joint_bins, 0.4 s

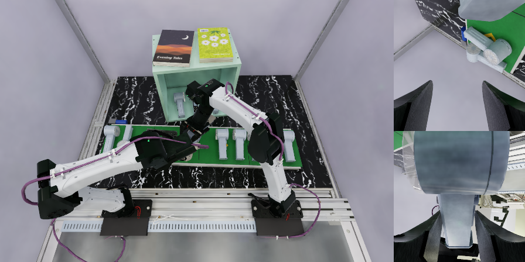R joints 41 126 119 -84 -33 77, 232 66 180, -37 41 -84, -62 -78 -11, 38. L joints -65 74 68 -74 -45 33, 209 185 240, 69 18 -70, -72 13 -68, 58. Camera -117 8 853, 51 1 -86, 1 -100 -1

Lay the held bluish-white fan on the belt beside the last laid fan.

131 134 140 132 172 96 0 183 121 123 148 156 128 171
